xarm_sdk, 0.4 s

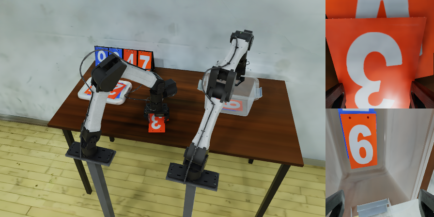R 482 -346 188, 26 -6 -96, 96 4 26, 86. L 262 -2 13, 0 0 -100, 26 -97 0, 75. Camera -619 -273 943, 71 19 -68, 26 -97 0
right.set_servo_cartesian([482.5, -345.7, 188.3, 164.9, 3.7, 91.1])
right.set_gripper_position(741)
left.set_servo_cartesian([261.8, -1.9, 13.0, -180.0, -0.2, 14.9])
left.set_gripper_position(646)

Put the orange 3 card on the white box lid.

right.set_gripper_position(745)
left.set_servo_cartesian([267.6, -6.0, 37.7, -183.4, -2.6, 15.0])
left.set_gripper_position(614)
